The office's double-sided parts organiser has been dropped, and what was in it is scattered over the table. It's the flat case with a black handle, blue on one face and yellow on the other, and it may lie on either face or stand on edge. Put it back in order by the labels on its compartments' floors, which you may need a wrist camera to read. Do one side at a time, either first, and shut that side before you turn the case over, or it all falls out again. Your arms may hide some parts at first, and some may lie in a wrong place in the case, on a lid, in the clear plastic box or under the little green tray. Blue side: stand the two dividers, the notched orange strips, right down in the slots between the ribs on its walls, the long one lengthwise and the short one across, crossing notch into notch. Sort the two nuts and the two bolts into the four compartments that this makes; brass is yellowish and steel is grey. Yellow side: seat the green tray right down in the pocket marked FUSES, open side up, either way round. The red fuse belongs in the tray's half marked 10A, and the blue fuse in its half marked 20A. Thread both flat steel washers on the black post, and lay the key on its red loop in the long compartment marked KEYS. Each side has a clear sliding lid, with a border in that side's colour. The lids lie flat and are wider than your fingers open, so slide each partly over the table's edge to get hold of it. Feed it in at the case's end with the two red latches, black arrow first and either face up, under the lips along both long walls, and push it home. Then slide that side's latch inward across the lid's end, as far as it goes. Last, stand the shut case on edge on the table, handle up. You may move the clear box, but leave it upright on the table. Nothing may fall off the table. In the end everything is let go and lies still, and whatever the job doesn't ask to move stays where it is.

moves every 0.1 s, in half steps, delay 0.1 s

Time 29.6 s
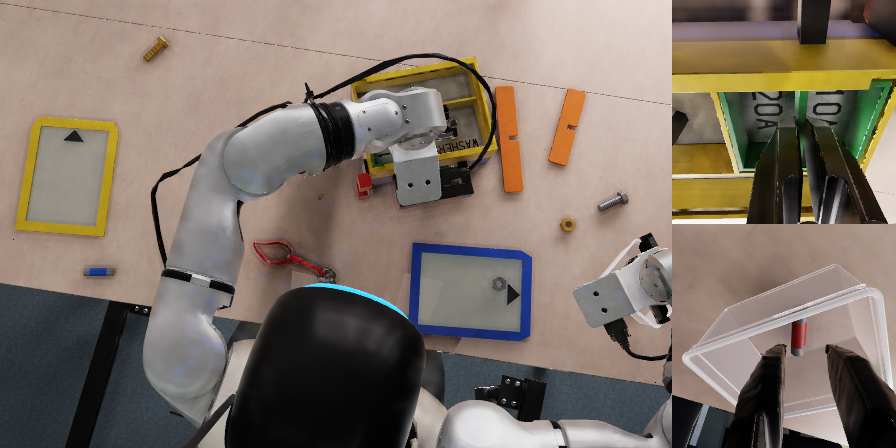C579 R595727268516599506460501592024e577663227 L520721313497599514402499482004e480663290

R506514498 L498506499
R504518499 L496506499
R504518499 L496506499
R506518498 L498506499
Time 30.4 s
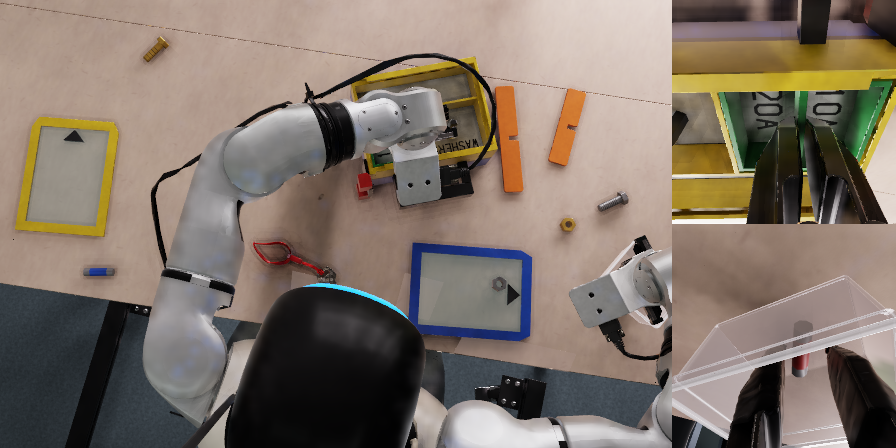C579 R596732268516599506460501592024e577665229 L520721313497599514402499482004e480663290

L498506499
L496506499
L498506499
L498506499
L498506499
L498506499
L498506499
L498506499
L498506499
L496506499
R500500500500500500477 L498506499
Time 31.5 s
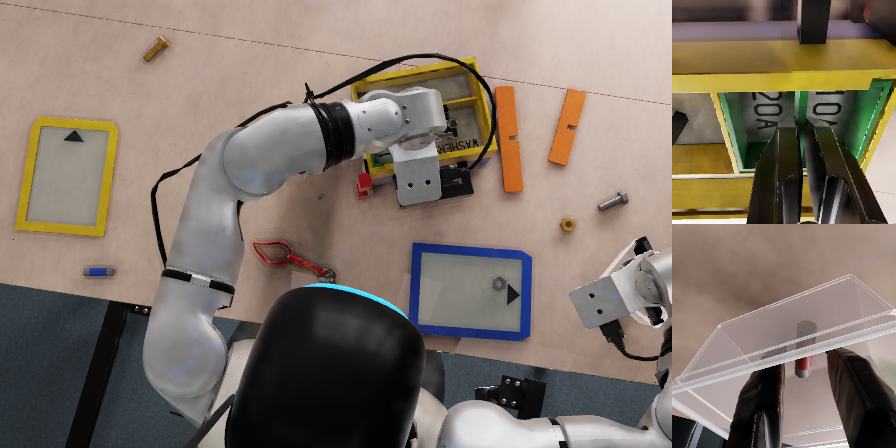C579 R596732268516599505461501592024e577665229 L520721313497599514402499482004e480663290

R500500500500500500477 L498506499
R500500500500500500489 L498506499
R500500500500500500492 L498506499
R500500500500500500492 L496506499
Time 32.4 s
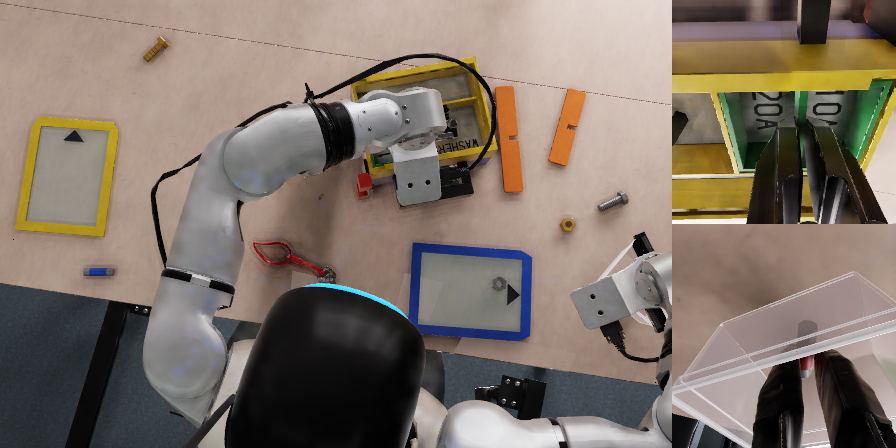C579 R597732268517598506461501592009e577664228 L520721314497599514402499482004e480664290

L498506499
L498506499
L498506499
L496506499
L498506499
L498506499
L498506499
L498506499
L498506499
R500470500 L498506499500500500514
R500442500 L498506499500500500511
R490424507501498504492 L494476500500500500508
R476424516502494506492 L495440504
R454442528501488510492 L475434508500500485500
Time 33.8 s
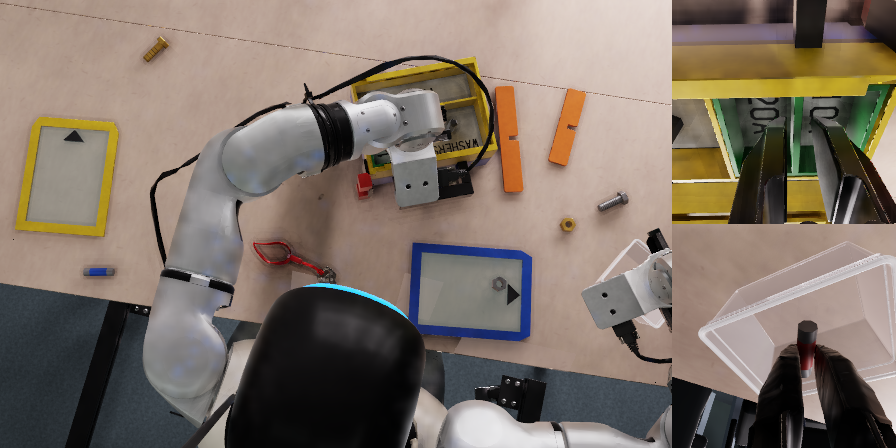C579 R597723268518598506461502592009e577661226 L519720314496599515402499482014e478663290

R438458538503482510492 L458446506498502473500
R428472545503478511492 L440470508500506465500
R422478547503476511492 L444484500501512462500
R423478548505478511492 L441492499503514461500
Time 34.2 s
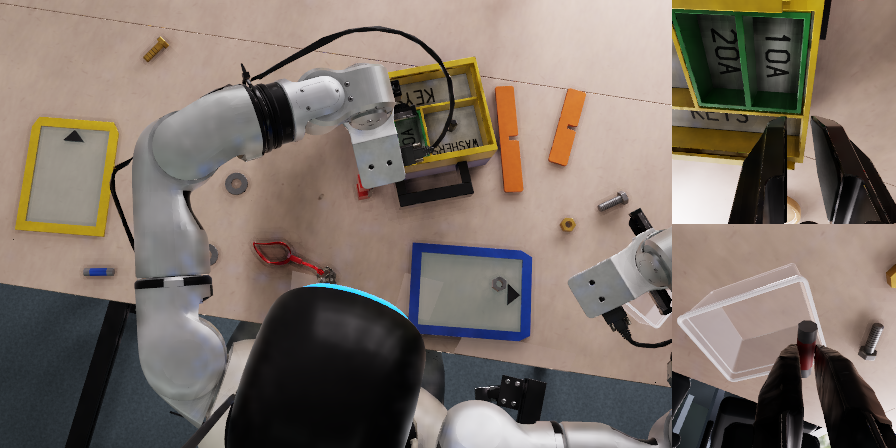C579 R588716273513599508452500588009e577659227 L509713317510598514403513479014e464658291

R425478548505478511492 L440492501505516461500
R424478546505476511492 L441494499510522464500
R422478547507474510492 L438494496514526469500
R421478543507474510492 L438496489519530473500
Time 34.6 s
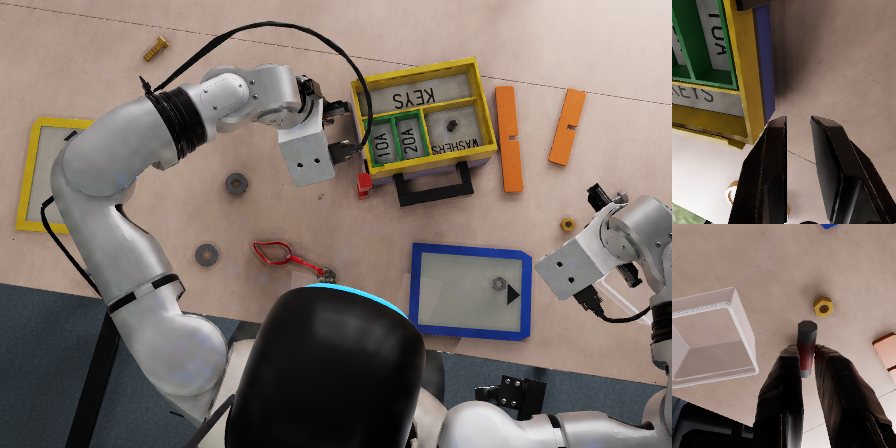C579 R576713280507599511440495580009e576659232 L495713318531594516407534486014e445658286

R419478543509474510492 L437498484522534477500
R418480541509472510492 L439502479526538484500
R418480539509470508492 L439504477529540487500
R417480538511470507492 L442506476533540490500
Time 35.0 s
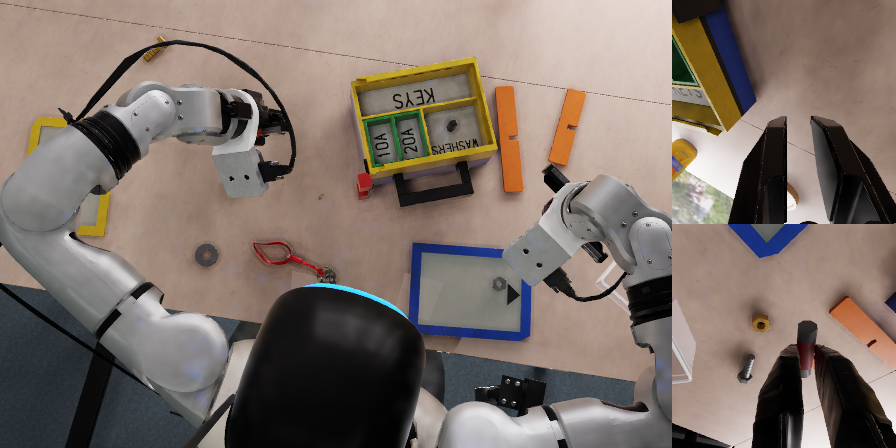C579 R564711287500599515429489570009e575660237 L483714315547586520412546507014e434657277

R417478536511470507492 L442508476534540494500
R419480535512470507492 L444506475534540494500
R419480537512468505492 L442506476534538494500
R420484539511468503492 L440510474532538496500
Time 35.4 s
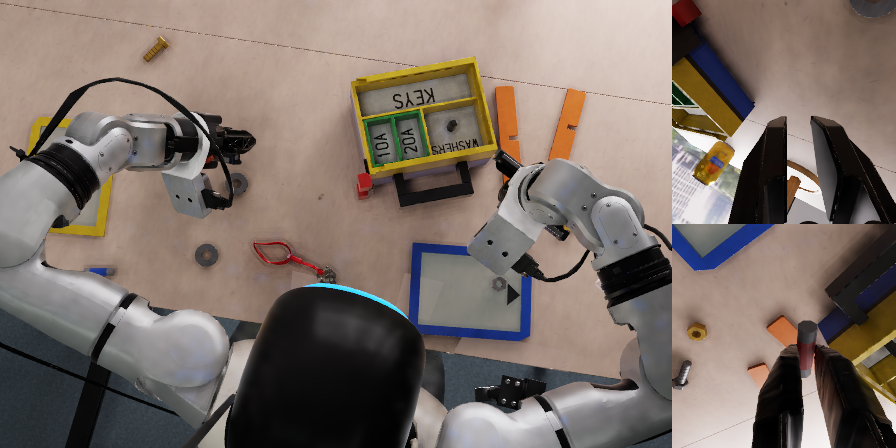C579 R550709292493598519419484556009e573662244 L472715311556579525419547534014e427656269

R420486541509468502492 L440512474532538496500
R425492542508468498492 L439510472532540496500
R429496540505470494492 L437510471532538496500
R431504542503470491492 L432508468531538499500
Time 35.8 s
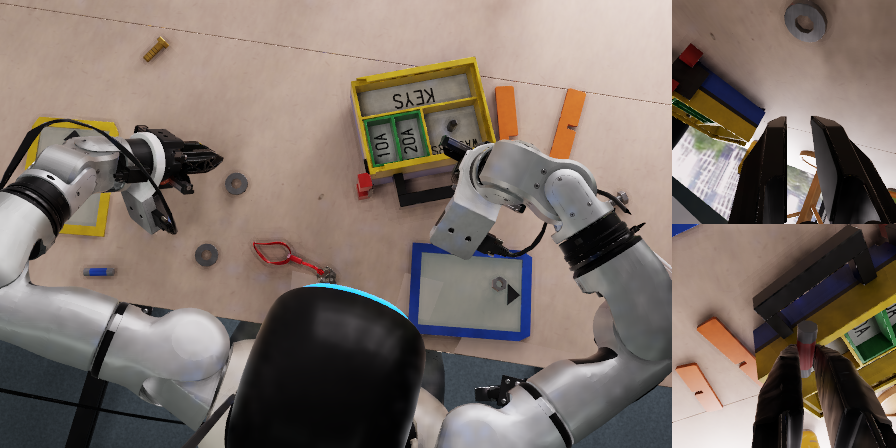C579 R536708298489597521410481538009e567663253 L462717307565572525431542559014e425655263

R434506543500470487492 L431508465530540501500
R437510546499470484492 L427506459527540506500
R439514546499470482492 L425508454526540509500
R443518546498472480492 L426506449522538512500
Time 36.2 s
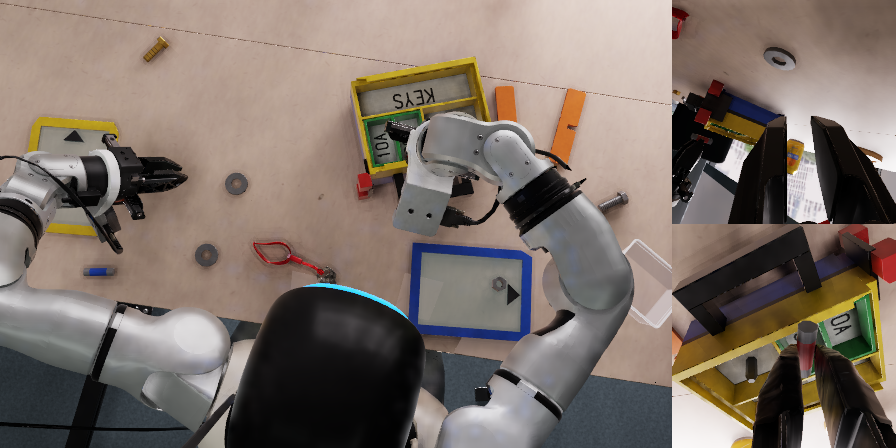C579 R523711305491598519403488520009e555664263 L452718301571567521447531579014e424655261

R447518547497472478492 L425506445519538515500
R472510533498484486492 L432504441515538516500
R499500517500494492492 L431504437513538521500
R512494507 L432502435511536524500
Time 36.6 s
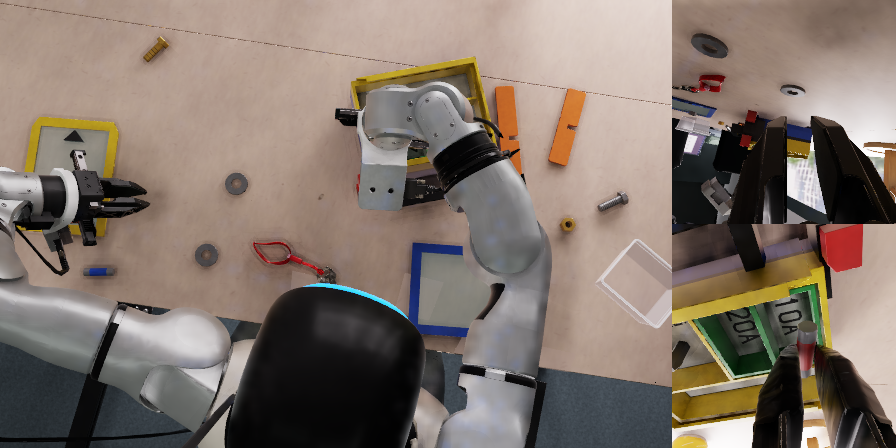C579 R515714312498599516400497506009e539664270 L440718293570570513466517592014e423656260

R499494502 L432502433509536524500
R499492502 L435502436509532522500
R497492503 L441500443506528521500
R497494503 L452500452505524517500
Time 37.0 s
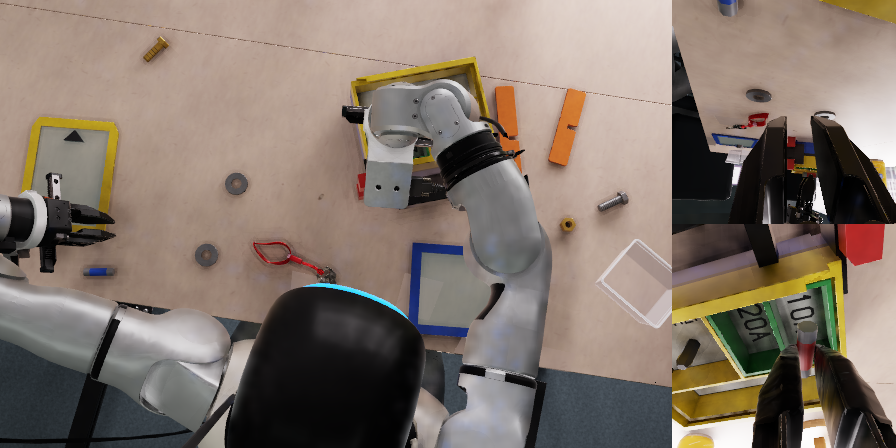C579 R516714312498599516400497507009e539663270 L431719283564577504485507599014e423657260

R498496501 L465500467502512514500
L469500472502508512500
L469500472502508512500
L465500469500508513500
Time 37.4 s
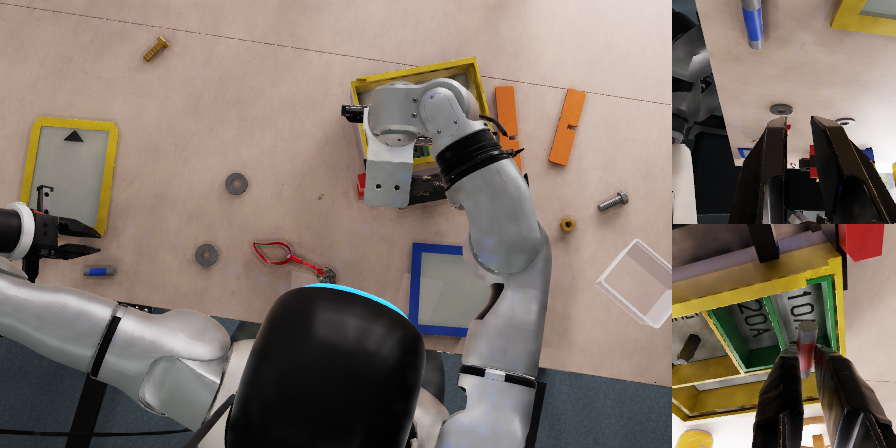C579 R516714312499599517400498506009e539663270 L427719279560580500495503600014e423658260

L471500473499508511500
L473498479500504508500
L475500478500504508500
L475500478501504510500
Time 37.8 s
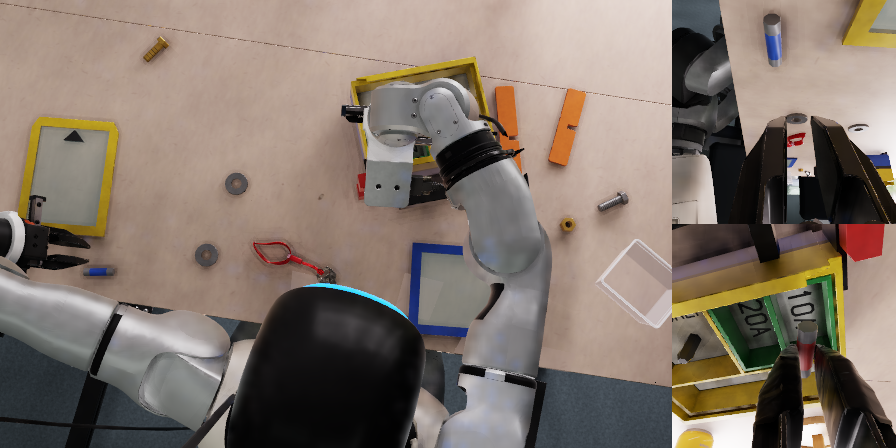C579 R516714312499599517400498506009e539663270 L424719276557582498501501600014e423659260

L475498478501504510500
L477498480497502509500
L482498482496500507500
L486498489497496505500
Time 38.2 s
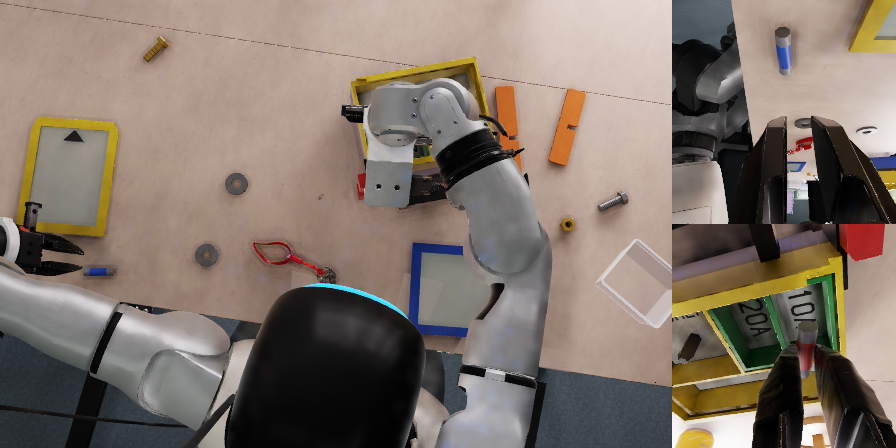C579 R516714312499599517400498506009e539663270 L422719275555583498505500600014e423660260

L486498488495496506500
L486500488495496506500
L486500488495496506500
L487498491497496505500
